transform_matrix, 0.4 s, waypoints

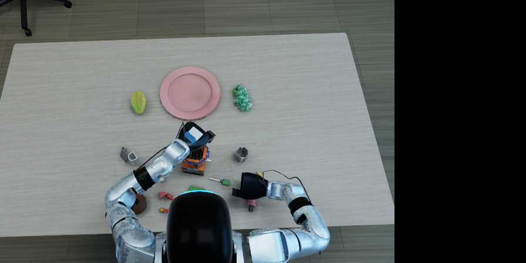R 194 -167 28, -13 -1 -99, -8 100 0, 22, tips -51 68 119, -49 96 126, -62 41 42. L 309 4 157, -1 2 -100, 54 -84 -2, 88, tips 13 33 133, 15 135 130, 45 43 58. Camera -10 0 1082, 38 0 -92, -4 -100 -1
right matrix: -0.988 -0.080 -0.133 0.194 -0.079 0.997 -0.012 -0.167 0.133 -0.001 -0.991 0.028; gripper: 0.022; thumb: -0.051 0.068 0.119; index: -0.049 0.096 0.126; middle: -0.062 0.041 0.042
left matrix: 0.842 0.540 -0.010 0.309 0.540 -0.842 0.016 0.004 0.000 -0.019 -1.000 0.157; gripper: 0.088; thumb: 0.013 0.033 0.133; index: 0.015 0.135 0.130; middle: 0.045 0.043 0.058

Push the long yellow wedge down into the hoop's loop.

right matrix: -0.988 -0.080 -0.134 0.192 -0.078 0.997 -0.020 -0.168 0.136 -0.009 -0.991 0.008; gripper: 0.000; thumb: -0.051 0.073 0.117; index: -0.047 0.091 0.125
left matrix: 0.841 0.541 -0.011 0.309 0.541 -0.841 0.015 0.004 -0.001 -0.019 -1.000 0.157; gripper: 0.094
